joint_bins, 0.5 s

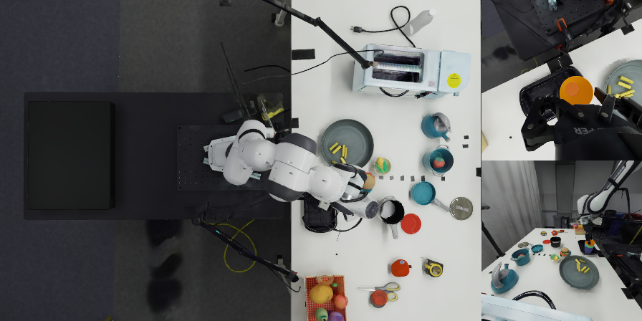R joints -23 11 -2 -138 1 130 -1, 364 -168 116, -31 15 -94, 43 90 0, 88. Camera -50 -53 1992, 2 1 -100, 100 -1 2

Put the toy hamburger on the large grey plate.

132 122 132 139 135 127 131 255
